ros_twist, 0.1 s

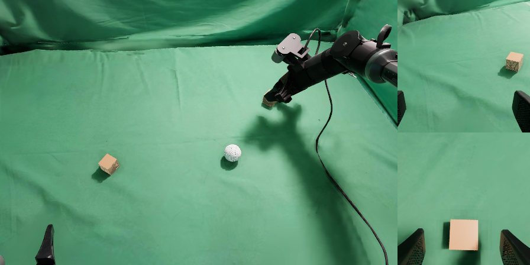R 526 -204 61, 38 40 -84, 72 -69 0, 65. L 170 321 131, 96 8 -28, 2 -98 -20, 100. Camera 25 33 594, 58 -4 -82, -7 -100 0

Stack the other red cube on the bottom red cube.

right_twist: {linear: {x: -0.003, y: 0.005, z: -0.052}, angular: {x: -0.02, y: 0.02, z: 0.02}}
right_gripper: {position: 0.053}
left_twist: {linear: {x: 0.000, y: 0.000, z: 0.000}, angular: {x: 0.00, y: 0.00, z: 0.00}}
left_gripper: {position: 0.100}
